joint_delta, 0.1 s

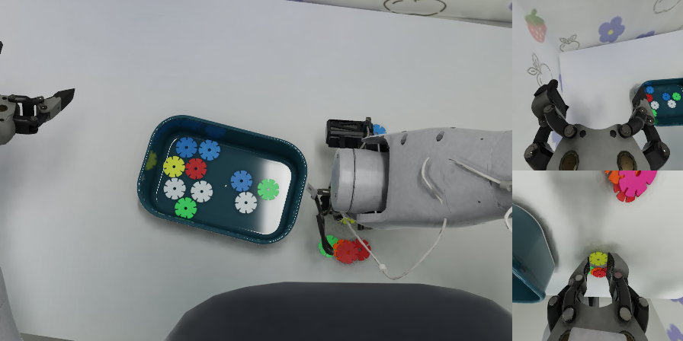R joints 22 -83 -61 -99 89 32 5, 324 -109 26, 0 -1 -100, 0 -100 1, 30. L joints 83 -84 -117 -118 61 -35 -69, 458 347 219, 79 -21 -57, -27 -96 -2, 121. Camera 187 30 1020, 19 1 -98, 5 -100 0

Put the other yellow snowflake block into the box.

R532517515473499517510492
